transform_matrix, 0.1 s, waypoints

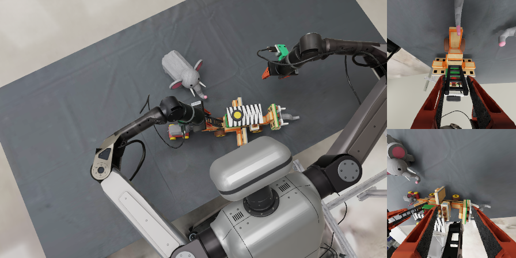R 366 -318 250, 12 22 -97, -40 -88 -25, 62. L 355 -45 183, -22 -51 -83, 92 -39 -1, 38. Camera 151 139 1281, 18 -10 -98, -49 -87 0
right matrix: 0.907 -0.404 0.119 0.366 -0.421 -0.881 0.216 -0.318 0.018 -0.246 -0.969 0.250; gripper: 0.062
left matrix: 0.315 0.922 -0.224 0.355 0.767 -0.386 -0.513 -0.045 -0.559 -0.010 -0.829 0.183; gripper: 0.038

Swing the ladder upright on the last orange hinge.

right matrix: 0.908 -0.403 0.115 0.365 -0.419 -0.884 0.207 -0.318 0.018 -0.236 -0.972 0.250
left matrix: 0.295 0.925 -0.240 0.356 0.732 -0.380 -0.565 -0.044 -0.614 -0.009 -0.790 0.184; gripper: 0.037
